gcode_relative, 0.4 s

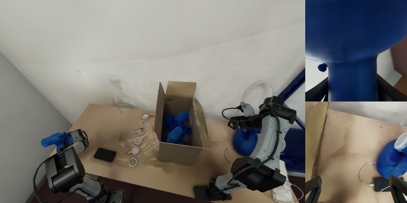R 275 -473 304, 44 2 -90, 2 -100 -1, 98. L 215 613 118, -22 89 -39, -56 -44 -70, 52. Camera -69 9 880, 69 0 -72, -4 -100 -3

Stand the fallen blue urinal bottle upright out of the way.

T2 G91 G1 X-0.1 Y-0.6 Z-1.9 A0.1 B0.2 C-0.1 S12.3
